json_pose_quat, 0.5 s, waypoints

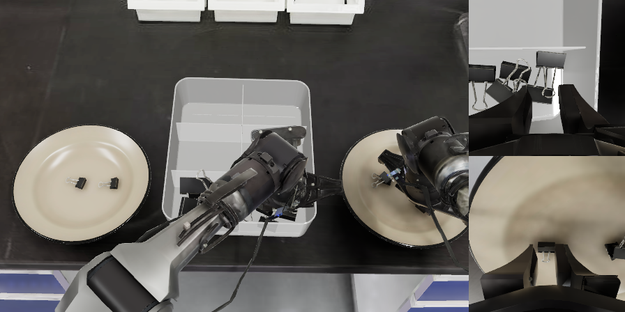R 433 -294 43, 13 -29 -95, 74 67 -10, 17. L 429 -73 44, 24 -20 -95, -3 -98 20, 23. Camera 3 18 853, 53 1 -84, 2 -100 1
{"right": {"position": [0.433, -0.294, 0.043], "rotation": [0.120, 0.393, 0.906, -0.108], "gripper": 0.017}, "left": {"position": [0.429, -0.073, 0.044], "rotation": [0.103, 0.987, 0.000, 0.124], "gripper": 0.023}}

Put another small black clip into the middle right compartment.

{"right": {"position": [0.465, -0.220, 0.092], "rotation": [0.127, 0.163, 0.977, -0.057], "gripper": 0.013}, "left": {"position": [0.430, -0.028, 0.135], "rotation": [0.121, 0.980, 0.038, 0.155]}}
